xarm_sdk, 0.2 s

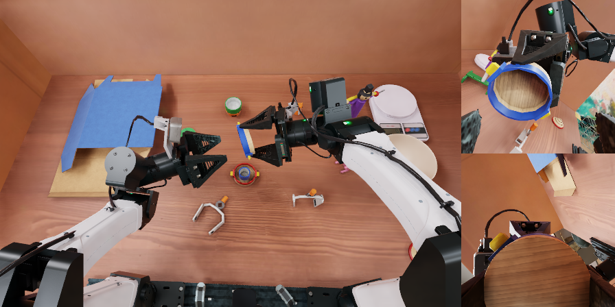R 327 -3 259, 0 96 -29, -48 -25 -84, 70. L 296 63 273, 31 -95 8, -81 -22 54, 88. Camera 49 6 752, 44 5 -90, 3 -100 -4
right.set_servo_cartesian([327.4, -3.4, 259.1, -108.8, 27.4, -9.2])
right.set_gripper_position(645)
left.set_servo_cartesian([296.1, 62.8, 272.6, 82.0, -56.7, 24.5])
left.set_gripper_position(821)

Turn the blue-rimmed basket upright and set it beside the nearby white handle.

right.set_servo_cartesian([313.8, 2.5, 276.8, -107.5, 29.7, -8.1])
right.set_gripper_position(546)
left.set_servo_cartesian([296.2, 62.4, 272.1, 81.8, -56.6, 24.6])
left.set_gripper_position(831)
